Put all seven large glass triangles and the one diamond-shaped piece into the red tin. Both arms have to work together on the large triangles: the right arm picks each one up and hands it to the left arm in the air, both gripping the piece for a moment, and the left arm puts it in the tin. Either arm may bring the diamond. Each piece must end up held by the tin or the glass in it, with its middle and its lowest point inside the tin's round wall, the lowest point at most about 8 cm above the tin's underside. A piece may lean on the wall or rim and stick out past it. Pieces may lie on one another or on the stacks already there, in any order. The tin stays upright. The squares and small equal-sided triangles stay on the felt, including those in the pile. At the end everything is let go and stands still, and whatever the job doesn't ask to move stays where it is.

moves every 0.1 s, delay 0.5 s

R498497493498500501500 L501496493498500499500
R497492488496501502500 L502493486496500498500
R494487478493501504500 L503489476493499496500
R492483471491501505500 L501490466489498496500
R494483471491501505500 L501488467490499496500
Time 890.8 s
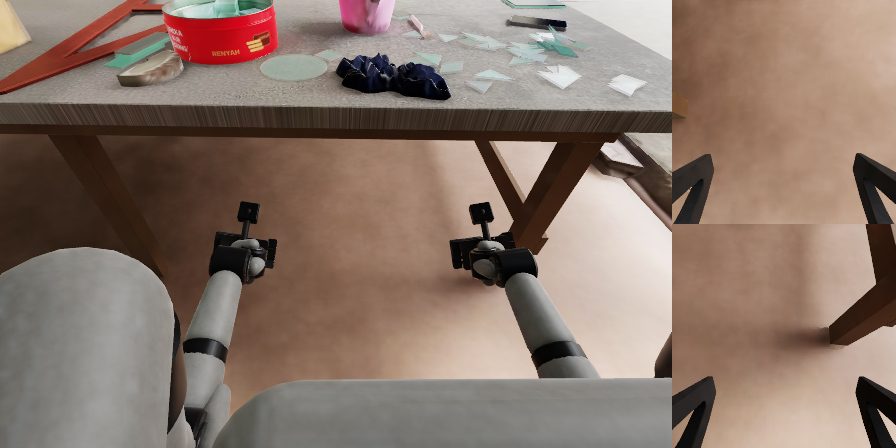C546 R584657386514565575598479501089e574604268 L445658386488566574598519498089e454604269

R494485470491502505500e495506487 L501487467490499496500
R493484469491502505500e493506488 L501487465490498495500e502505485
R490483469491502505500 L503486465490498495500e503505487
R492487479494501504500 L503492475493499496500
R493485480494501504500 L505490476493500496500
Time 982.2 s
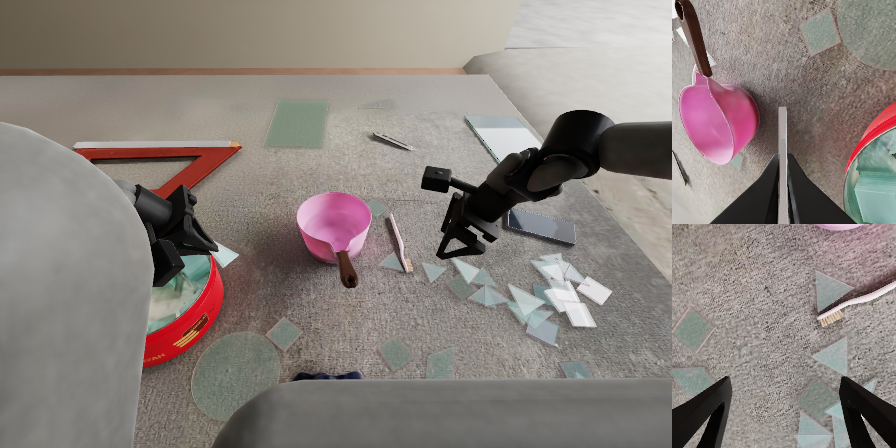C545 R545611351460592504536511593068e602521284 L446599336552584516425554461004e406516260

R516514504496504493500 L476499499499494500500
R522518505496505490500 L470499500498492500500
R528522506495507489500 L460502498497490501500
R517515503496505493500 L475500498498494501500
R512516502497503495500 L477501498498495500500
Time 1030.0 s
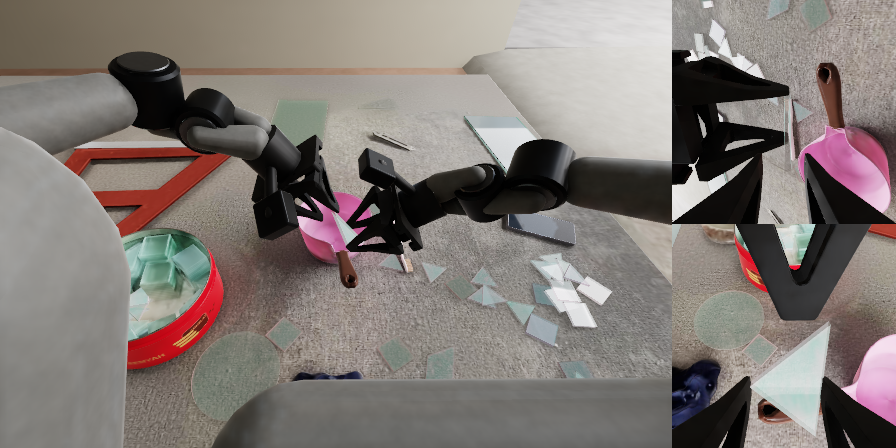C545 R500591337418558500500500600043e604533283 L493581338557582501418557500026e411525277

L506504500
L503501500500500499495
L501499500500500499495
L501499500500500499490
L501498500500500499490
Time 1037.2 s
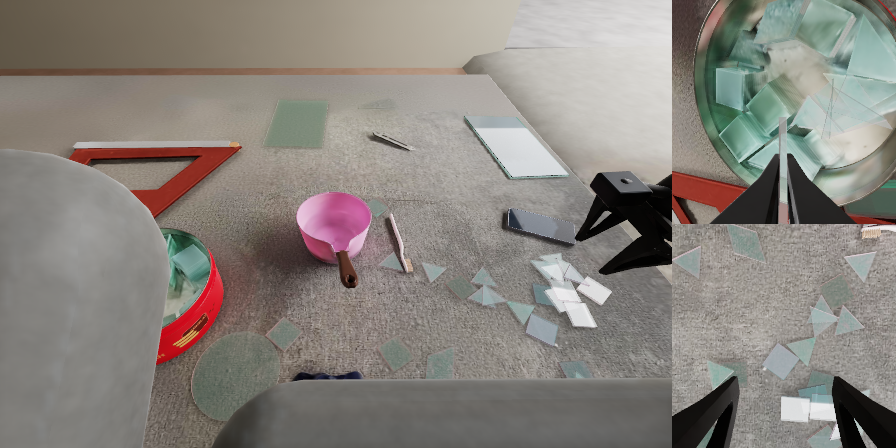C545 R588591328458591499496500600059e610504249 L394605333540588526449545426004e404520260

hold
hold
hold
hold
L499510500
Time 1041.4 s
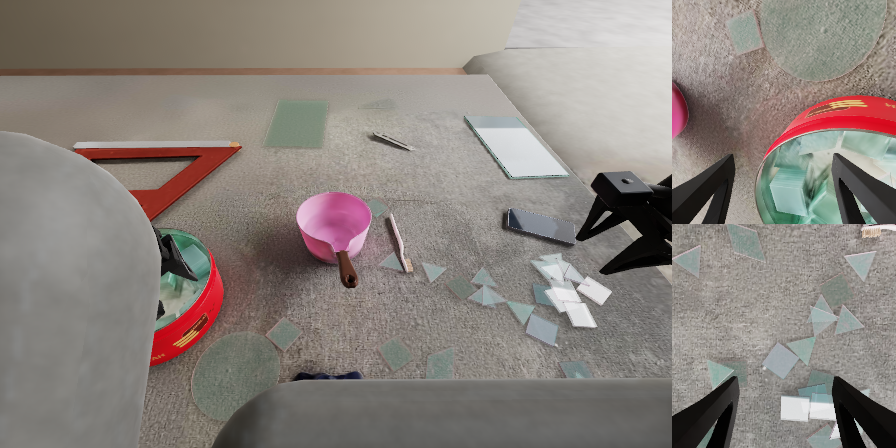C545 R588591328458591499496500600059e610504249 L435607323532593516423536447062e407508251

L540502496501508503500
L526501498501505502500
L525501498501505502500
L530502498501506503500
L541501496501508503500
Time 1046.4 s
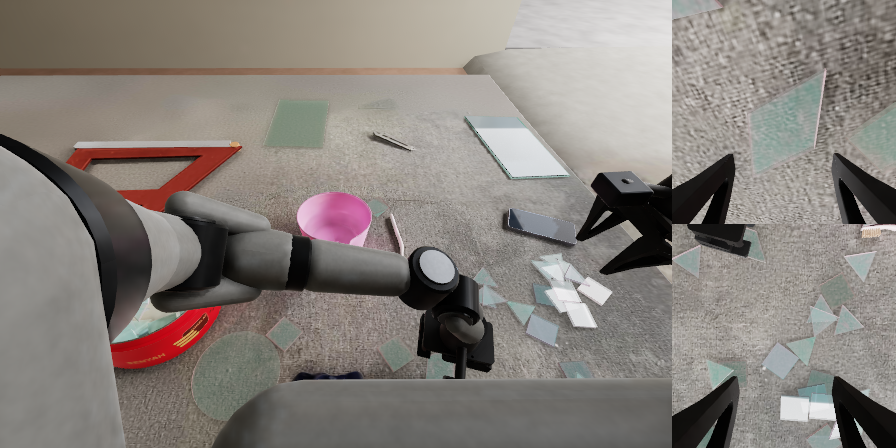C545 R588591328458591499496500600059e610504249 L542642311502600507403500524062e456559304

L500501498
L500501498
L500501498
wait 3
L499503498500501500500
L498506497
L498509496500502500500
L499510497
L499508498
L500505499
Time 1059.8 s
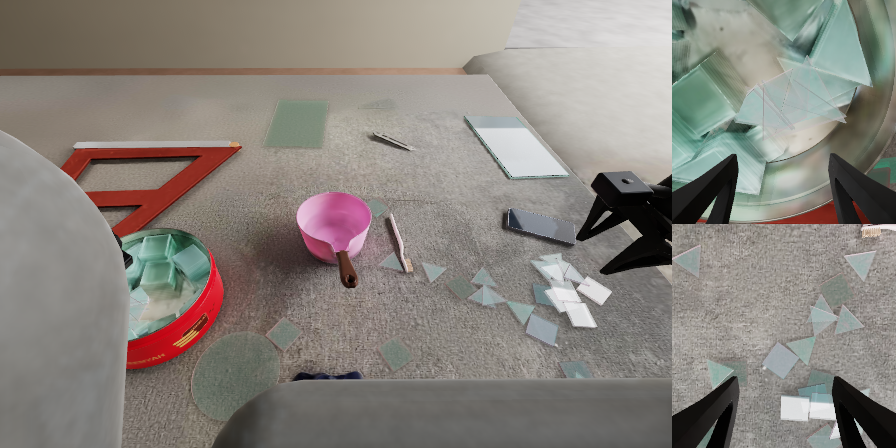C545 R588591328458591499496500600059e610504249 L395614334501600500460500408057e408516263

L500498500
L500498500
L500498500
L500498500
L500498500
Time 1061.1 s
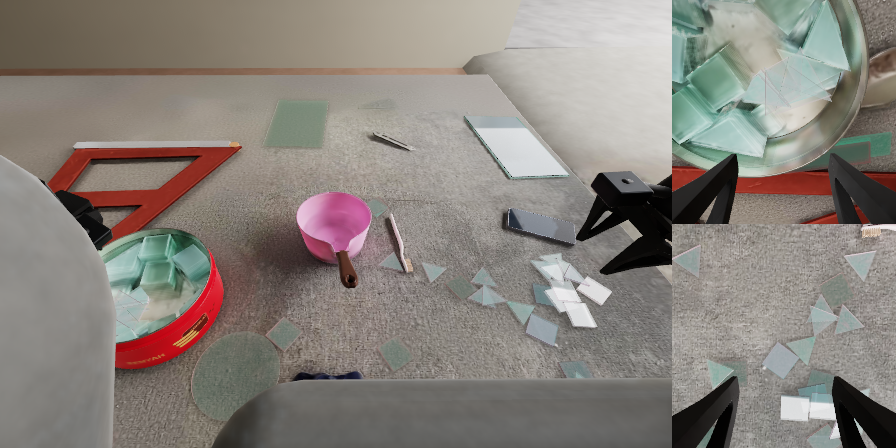C545 R588591328458591499496500600059e610504249 L394602333501600500460500408057e409510258

hold
hold
hold
hold
hold
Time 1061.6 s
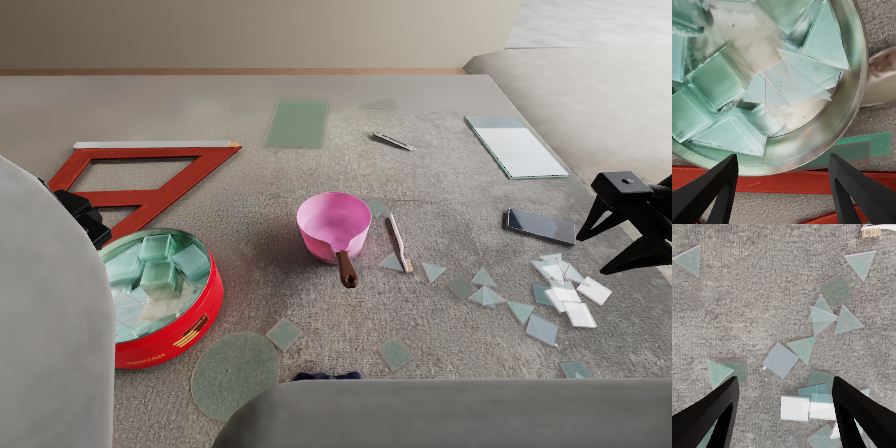C545 R588591328458591499496500600059e610504249 L394602333501600500460500408057e409510258

hold
hold
hold
hold
hold
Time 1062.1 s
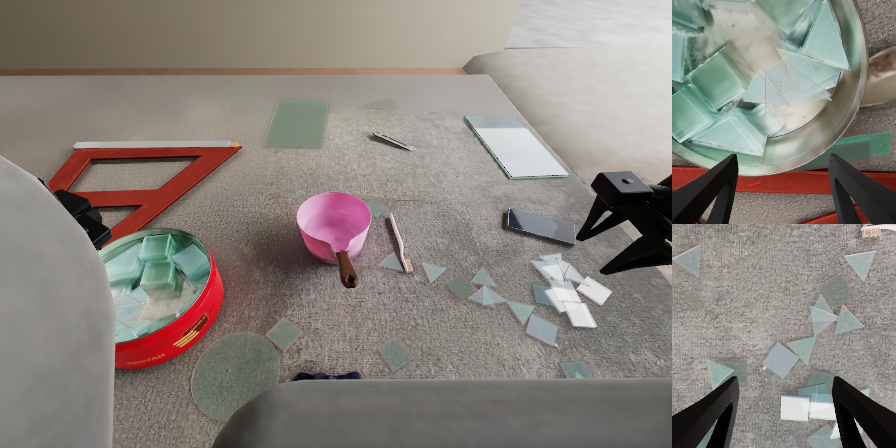C545 R588591328458591499496500600059e610504249 L394602333501600500460500408057e409510258

done
